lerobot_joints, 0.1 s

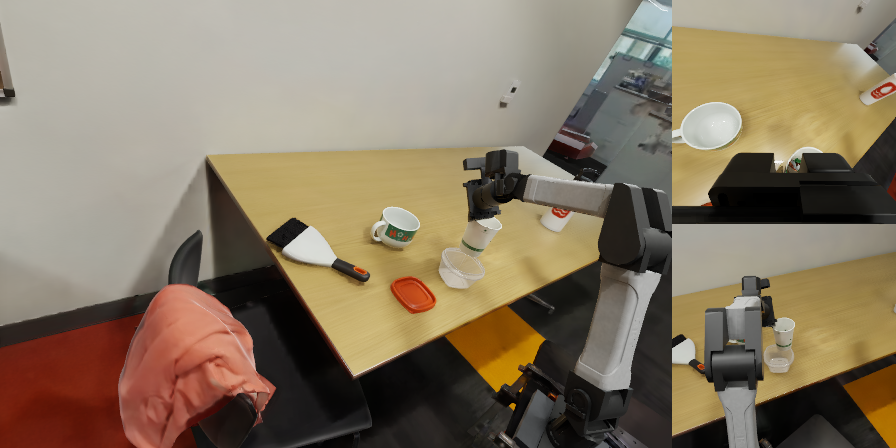R joints -34 117 92 -17 19 -8, 408 -345 193, 41 -66 -63, -64 -70 31, 5. Camera 211 638 656, 44 -71 -56, -71 -65 28
{"j1.pos": -33.8, "j2.pos": 116.9, "j3.pos": 91.5, "j4.pos": -16.6, "j5.pos": 18.7, "j6.pos": -7.6, "grip.pos": 7}

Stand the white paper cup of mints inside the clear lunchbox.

{"j1.pos": -32.0, "j2.pos": 108.1, "j3.pos": 84.3, "j4.pos": -16.8, "j5.pos": 18.7, "j6.pos": -5.4, "grip.pos": 5}
